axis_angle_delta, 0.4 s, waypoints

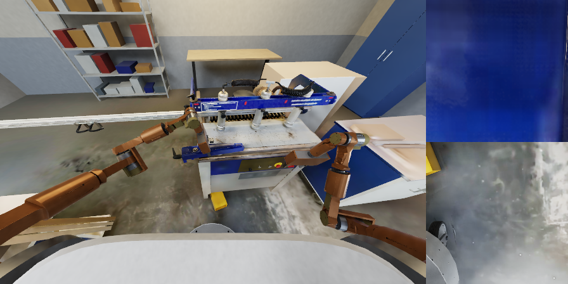R 469 -454 35, 18 0 -98, 1 -100 0, 84. L 579 29 47, 4 -25 -97, -98 -19 1, 78. Base. Camera 121 2 626, 67 -1 -75, 0 -100 1

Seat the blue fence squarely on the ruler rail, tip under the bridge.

right position: 0.0 0.0 0.0
left position: -2.0 2.4 0.0; rotation: 0.02 -0.01 1.00 27.4; gripper: 3.7
base: 0.0 0.0 0.0
